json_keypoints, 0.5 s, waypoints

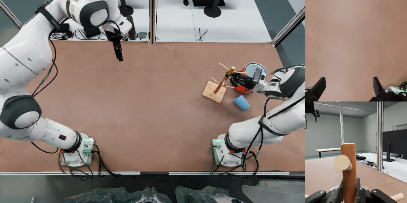R 429 -512 272, 48 88 -3, 88 -48 -1, 23. L 378 181 518, -2 -3 -100, -98 -20 2, 88. Camera -188 19 1151, 42 -1 -91, 0 -100 1
{"right": {"points": [371.2, -616.9, 275.7, 410.4, -501.5, 271.8, 447.8, -522.2, 271.5]}, "left": {"points": [380.7, 184.5, 637.8, 325.6, 170.4, 519.1, 431.4, 192.0, 516.6]}}

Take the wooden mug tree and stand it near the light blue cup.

{"right": {"points": [376.1, -623.6, 272.3, 423.9, -513.3, 266.9, 441.6, -522.7, 266.6]}, "left": {"points": [380.8, 184.8, 637.8, 325.6, 170.7, 519.0, 432.0, 192.5, 516.7]}}
